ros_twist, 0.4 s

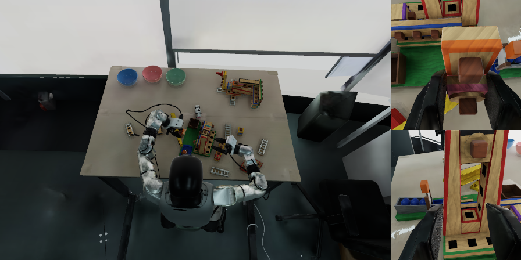R 297 -117 128, 30 95 -12, 95 -31 -4, 42. L 345 60 127, -16 -67 -73, -96 26 -2, 31. Camera -180 -18 1139, 48 0 -88, 4 -100 2

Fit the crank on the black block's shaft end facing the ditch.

right_twist: {linear: {x: -0.005, y: 0.024, z: 0.013}, angular: {x: 0.17, y: -0.10, z: 0.13}}
right_gripper: {position: 0.040}
left_twist: {linear: {x: 0.001, y: -0.084, z: 0.023}, angular: {x: -0.37, y: 0.13, z: 0.07}}
left_gripper: {position: 0.000}
